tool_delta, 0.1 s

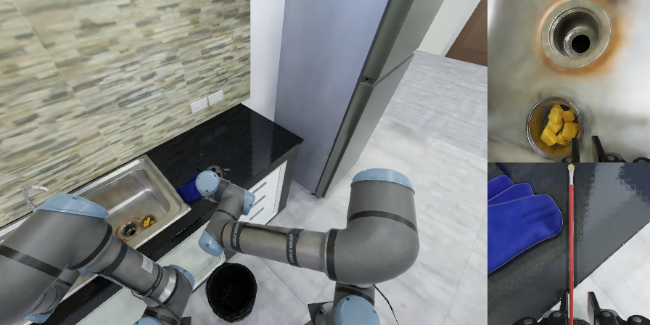R -136 802 532, -2 91 42, 100 0 5, 21. L -716 983 369, -10 94 31, 81 26 -53, 16. Camera 872, -2 73 68, 100 3 0

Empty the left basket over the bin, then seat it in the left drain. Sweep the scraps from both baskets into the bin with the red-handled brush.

R511497520500500500494 L501500505500500498499
